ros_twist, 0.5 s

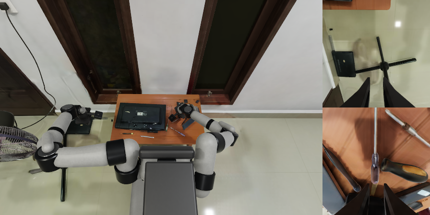R 495 -142 36, 22 -14 -97, 80 60 9, 18. L 322 463 223, 1 0 -100, -100 -1 -1, 17. Camera -192 20 1191, 54 0 -84, 1 -100 1

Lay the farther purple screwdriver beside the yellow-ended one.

right_twist: {linear: {x: -0.001, y: -0.002, z: -0.017}, angular: {x: 0.00, y: 0.00, z: 0.00}}
right_gripper: {position: 0.020}
left_twist: {linear: {x: 0.000, y: 0.000, z: 0.000}, angular: {x: 0.00, y: 0.00, z: 0.00}}
left_gripper: {position: 0.018}
